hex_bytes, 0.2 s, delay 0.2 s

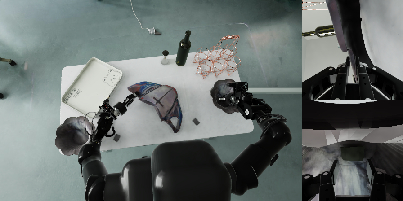R 450 1133 390, -4 91 41, -100 -1 -8, 50. L -102 1091 396, 66 18 73, -22 97 -5, 14. Camera 1166, -1 95 31, 100 1 0

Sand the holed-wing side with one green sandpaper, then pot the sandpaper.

7F18007CE8008008006AB7F97FF807800800800FFF
